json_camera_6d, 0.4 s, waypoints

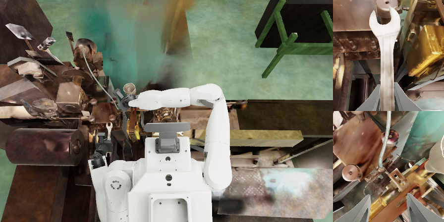R -280 -45 1274, -44 4 90, 65 -68 34, 45. L -382 189 1287, 4 -43 90, 100 -1 -5, 16. Camera 1397, 0 -46 -89
{"right": {"position": [-0.280, -0.045, 1.274], "rotation": [-0.623, -0.734, -0.272, 0.650, -0.678, 0.344], "gripper": 0.045}, "left": {"position": [-0.382, 0.189, 1.287], "rotation": [-0.033, -0.905, -0.425, 0.999, -0.011, -0.053], "gripper": 0.016}}

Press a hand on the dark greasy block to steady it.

{"right": {"position": [-0.114, -0.063, 1.251], "rotation": [-0.560, -0.744, -0.364, 0.663, -0.666, 0.342], "gripper": 0.046}, "left": {"position": [-0.332, 0.117, 1.264], "rotation": [-0.210, -0.864, -0.457, 0.977, -0.197, -0.077], "gripper": 0.000}}
